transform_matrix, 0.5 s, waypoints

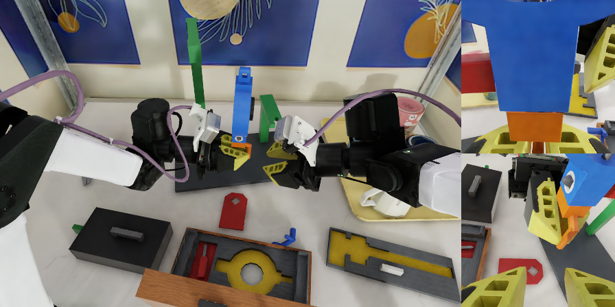R 291 -60 206, 32 85 -42, 93 -21 29, 27. L 326 -12 191, -1 -100 -5, -100 1 -7, 8. Camera -81 -9 606, 70 4 -71, 5 -100 -1
right matrix: -0.156 0.933 0.324 0.291 0.487 -0.212 0.847 -0.060 0.859 0.290 -0.421 0.206; gripper: 0.027
left matrix: -0.069 -0.998 -0.011 0.326 -0.050 0.014 -0.999 -0.012 0.996 -0.068 -0.051 0.191; gripper: 0.008

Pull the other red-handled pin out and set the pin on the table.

right matrix: -0.639 0.701 0.317 0.327 0.373 -0.078 0.924 -0.057 0.672 0.709 -0.212 0.248; gripper: 0.028
left gripper: 0.000
